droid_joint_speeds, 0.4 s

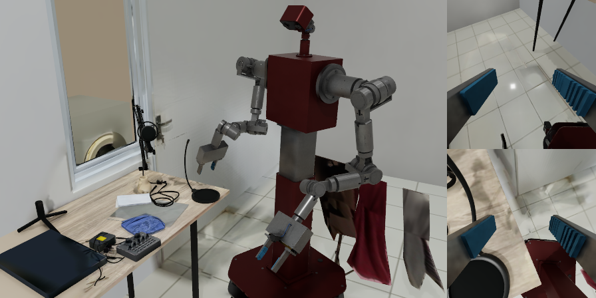R joints 108 -102 57 82 -26 -116 -69, 254 -359 78, 2 -46 -89, -100 -9 2, 74. L joints -76 -88 106 -100 20 43 -22, 449 378 51, 72 2 -70, -2 -100 -4, 74. Torso joints 222. Base. Camera 1171 1225 855, -51 -79 -34, -84 54 0

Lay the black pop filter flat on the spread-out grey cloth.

[0.00, 0.00, 0.00, 0.00, 0.00, 0.00, 0.00, 0.00, 0.00, 0.00, 0.00, 0.00, 0.00, 0.00, 0.00, 0.00, 0.000, 0.032, 0.041, 0.073]
